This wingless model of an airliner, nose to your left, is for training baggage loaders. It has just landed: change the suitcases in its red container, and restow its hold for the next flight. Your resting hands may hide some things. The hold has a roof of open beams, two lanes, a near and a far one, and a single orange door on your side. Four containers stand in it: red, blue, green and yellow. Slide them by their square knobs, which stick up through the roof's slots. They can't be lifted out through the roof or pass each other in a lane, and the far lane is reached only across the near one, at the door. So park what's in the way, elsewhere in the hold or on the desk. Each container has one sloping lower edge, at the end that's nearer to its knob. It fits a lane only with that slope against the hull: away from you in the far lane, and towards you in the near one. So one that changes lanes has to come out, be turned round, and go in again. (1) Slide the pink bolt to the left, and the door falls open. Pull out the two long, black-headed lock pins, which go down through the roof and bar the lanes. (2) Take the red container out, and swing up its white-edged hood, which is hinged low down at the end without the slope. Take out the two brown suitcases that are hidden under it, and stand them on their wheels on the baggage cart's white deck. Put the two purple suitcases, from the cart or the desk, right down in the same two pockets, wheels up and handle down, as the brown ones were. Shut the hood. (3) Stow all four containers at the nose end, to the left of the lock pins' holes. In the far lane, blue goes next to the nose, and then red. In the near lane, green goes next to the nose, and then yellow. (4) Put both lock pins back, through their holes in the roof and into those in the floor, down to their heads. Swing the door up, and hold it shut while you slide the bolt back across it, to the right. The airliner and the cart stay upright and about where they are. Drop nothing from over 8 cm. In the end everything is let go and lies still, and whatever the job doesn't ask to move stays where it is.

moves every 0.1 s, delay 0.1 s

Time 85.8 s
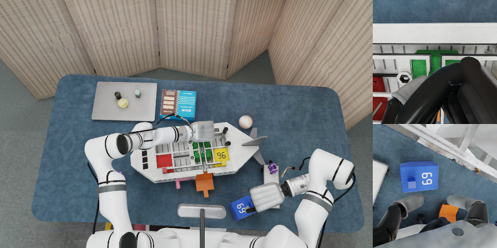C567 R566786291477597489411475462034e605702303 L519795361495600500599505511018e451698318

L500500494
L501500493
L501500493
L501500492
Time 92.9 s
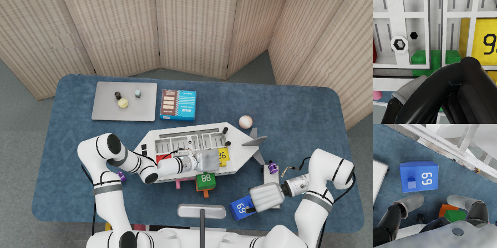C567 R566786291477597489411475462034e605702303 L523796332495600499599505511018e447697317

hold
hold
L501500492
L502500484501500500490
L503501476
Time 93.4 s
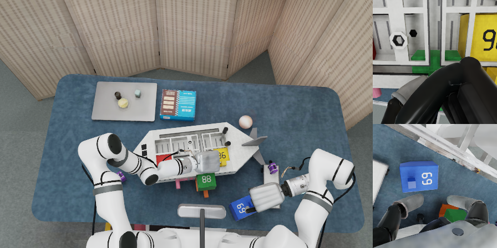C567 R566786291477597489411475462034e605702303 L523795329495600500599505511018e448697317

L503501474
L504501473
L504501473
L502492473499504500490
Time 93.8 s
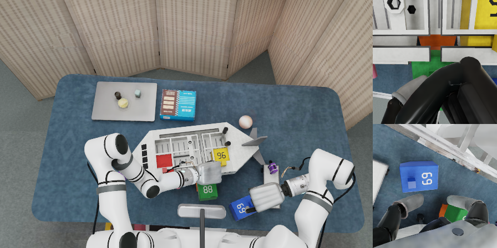C567 R566786291477597489411475462034e605702303 L524796320495600500599505511018e451698318

L500484473499508500490
L485471480501520500490
L469464483501531500490
L454470493504535502490
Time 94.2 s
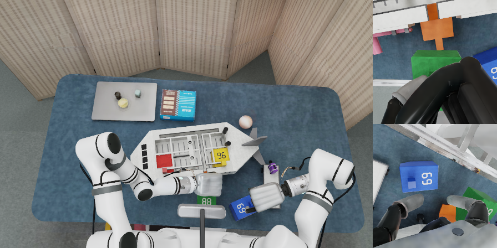C567 R566786291477597489411475462035e605702303 L522787307498600497600502491018e446690315

L446476492505540502490e495454478
L436483486505546504490e509465486
L430488479503551505490e513479494
L434494477502550505490e516496503
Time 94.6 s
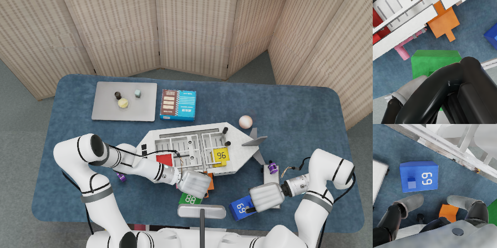C567 R566786291477597489411475462035e605702303 L508777305500600502586501449018e441678309

L450498482501542503490
L472501485499537501490
L479505488499536501490
L486509489500535500490
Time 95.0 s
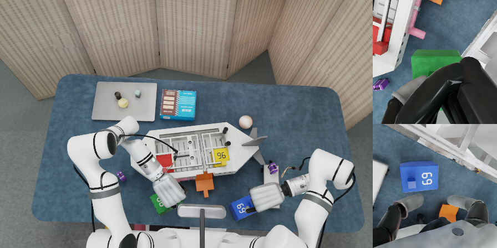C567 R566786291477597489411475462035e605702303 L489777300498600505541505409018e450681312

L491511489500535500490
L498517490499535500490e551525509
L503521490499536500490e559528504
L505530490500535502490
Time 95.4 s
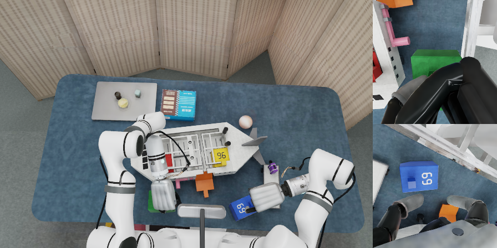C567 R566786291477597489411475462035e605702303 L487783296503600505491505401018e466692316

L507537492500535502490
L507545493500531501490
L505550493500528501490e543561479
L501539496500517501490e528551481
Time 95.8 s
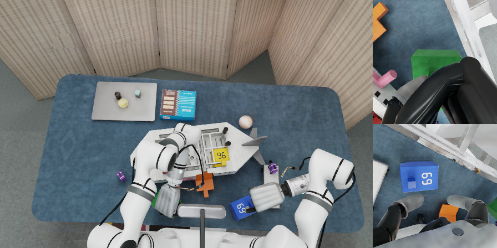C567 R566786291477597489411475462035e605702303 L490799294504600505446506416018e485709312

L499526497499507502490
L498518499
L498515497
L498508500500500500527
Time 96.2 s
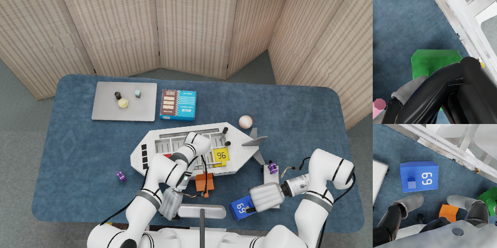C567 R566786291477597489411475462035e605702303 L491810293504600503437505422018e491725307

L498502500500500500527
L498500501501500501517
L499501502501500500505
L500501503
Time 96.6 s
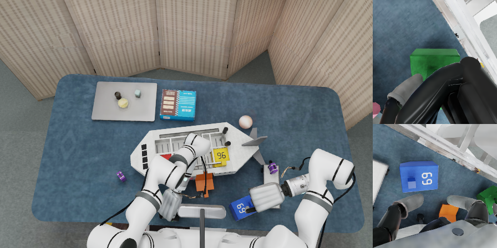C567 R566786291477597489411475462035e605702303 L490811292504600503437505422034e491727306

L500500502
hold
hold
hold
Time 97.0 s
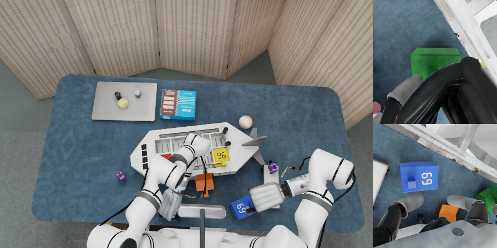C567 R566786291477597489411475462035e605702303 L490811293504600503437505422034e491726306

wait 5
R500501500501504499500 L500482500
R500501501502508498500 L500464500
R502504502503517496500 L497469503498485499500
R503507503504524495500 L492482502495471498500
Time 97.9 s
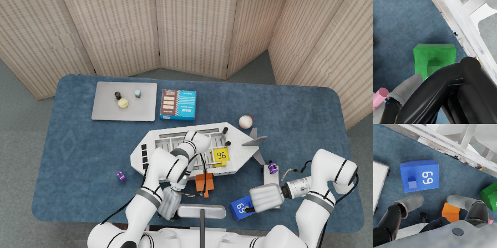C567 R565786291478597493408477469035e607700301 L490803292504600503440504420034e490716309

R505510503504528494500 L484491501493466498500e459495517
R505511504504530493500 L482495501493466499500e457499513
R506513504504532493500 L478498500493466500500
R505513504504532494500 L478499500494466498500
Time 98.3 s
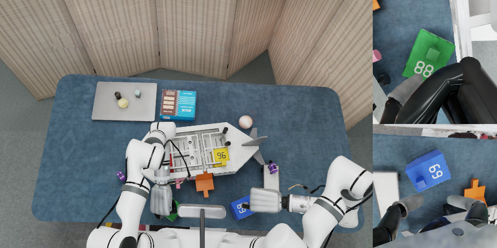C567 R566789293485599506401485501035e614696295 L485799293505600496476498403034e476713316

R505514504504532494500 L477500500494466499500
R504514504504532495500 L477501500493466499500
R503516502503532496500 L477502500493466498500
R502516502503532496500 L477502499493466498500
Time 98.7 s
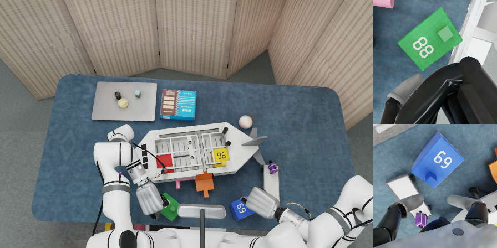C567 R569794295501598519411493544035e624703282 L475799294511599491524489404034e453714318

R501516502503532496500e512559445 L478502499493466499500
R501517502503533497500e500566438 L479502499493466499500
R501516502504531497500 L482503499493468498500
R499516502504528498500 L484503499493469498500
